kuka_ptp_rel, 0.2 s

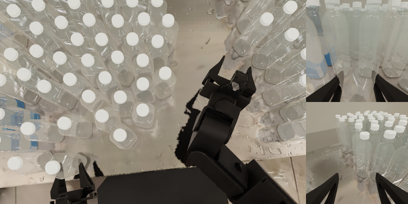R joints -14 8 38 -104 29 -64 63, 445 -189 181, 84 -48 -24, -50 -87 -2, 62. L joints -11 -44 -62 124 42 71 30, 257 232 88, 99 9 -10, 10 -100 2, 47. Camera 267 23 872, 16 -2 -99, -10 -99 0

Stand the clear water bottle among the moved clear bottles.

R: PTP_REL {A1 -4.40, A2 -4.68, A3 -5.28, A4 9.44, A5 4.47, A6 -2.39, A7 1.26}
R: GRIP(62.1)
L: PTP_REL {A1 1.56, A2 0.37, A3 1.24, A4 -1.94, A5 1.67, A6 -1.16, A7 -0.42}
L: GRIP(35.7)
